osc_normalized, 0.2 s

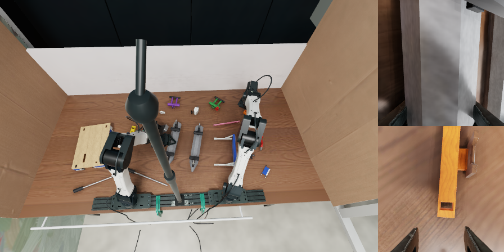R 522 -446 100, 38 -27 -88, -62 -79 -3, 40. L 322 42 33, 11 -72 -69, -17 -70 70, 50. Camera -149 -35 1010, 51 -3 -86, -5 -100 0

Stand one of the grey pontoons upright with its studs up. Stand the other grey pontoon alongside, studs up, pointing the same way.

[0.044, -0.043, -0.048, -0.018, -0.003, -0.005, 0.18, -0.001, -0.004, 0.010, -0.018, -0.011, -0.011, 0.85]
